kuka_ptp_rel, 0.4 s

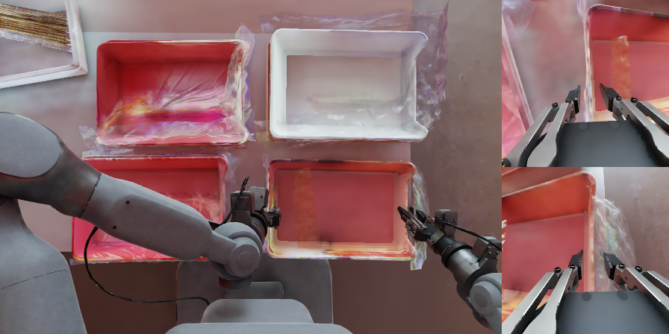R joints -144 33 62 115 72 -16 -4, 222 -401 30, 47 20 -86, 0 -97 -23, 35. L joints 161 70 -83 -126 -148 -29 -52, 226 -33 60, 14 -24 -96, -1 -97 24, 35. Camera 296 14 933, 4 0 -100, 0 -100 0

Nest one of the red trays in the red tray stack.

R: PTP_REL {A1 -0.06, A2 -0.06, A3 0.03, A4 -0.09, A5 0.04, A6 0.06, A7 -0.07}
R: GRIP(0.0)
L: PTP_REL {A1 0.03, A2 0.04, A3 0.03, A4 0.02, A5 -0.03, A6 -0.05, A7 0.01}
L: GRIP(0.0)
